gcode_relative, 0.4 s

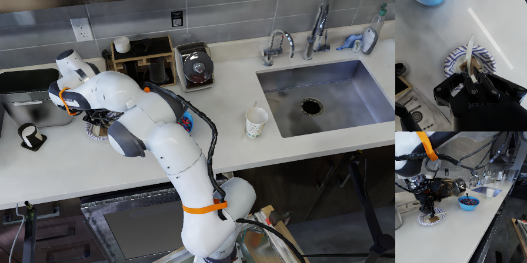R 646 176 39, -20 -13 -97, -56 83 1, 23. Camera -343 236 1197, 54 -27 -80, -45 -90 0

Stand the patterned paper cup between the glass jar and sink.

G91 G1 X-16.8 Y-15.7 Z35.1 A0.5 B-2.0 C-1.1 S23.1
